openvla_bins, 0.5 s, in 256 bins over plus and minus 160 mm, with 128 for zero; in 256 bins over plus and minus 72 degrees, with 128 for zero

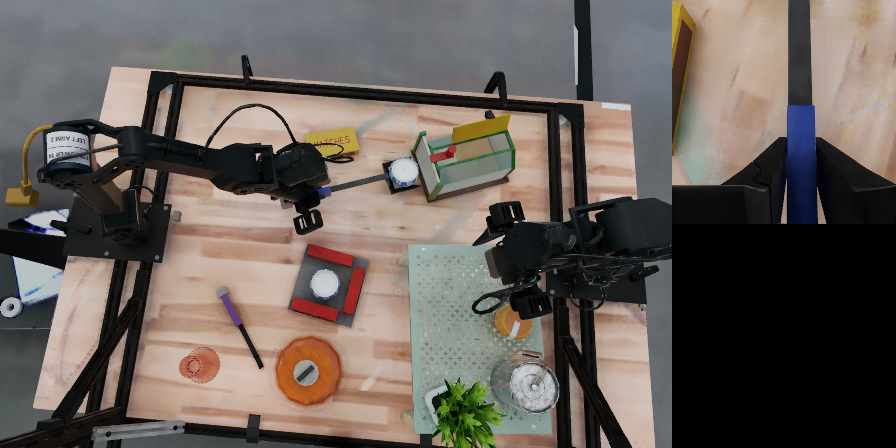R 252 73 799, -45 27 85, 21 96 -20, 79. L -36 -64 998, 51 9 86, 25 93 -25, 13. Camera 1005, 1 -25 -97

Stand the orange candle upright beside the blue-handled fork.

180 167 97 125 118 78 254 128 128 128 128 128 128 0
